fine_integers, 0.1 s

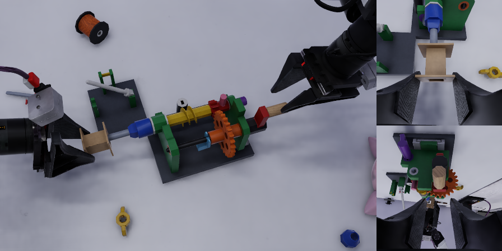R 346 -186 166, -6 33 -94, -95 -31 -5, 34. L 291 157 88, 23 -92 -32, -95 -28 11, 46. Camera 3 12 706, 47 -5 -88, -1 -100 5
34622,-18609,16595,-23355,16785,3576,3353,29127,15747,8785,17104,-11744,11134,4563

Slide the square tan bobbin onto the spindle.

34615,-18607,16592,-23363,16784,3582,3372,29848,15220,8706,17455,-11844,11334,0
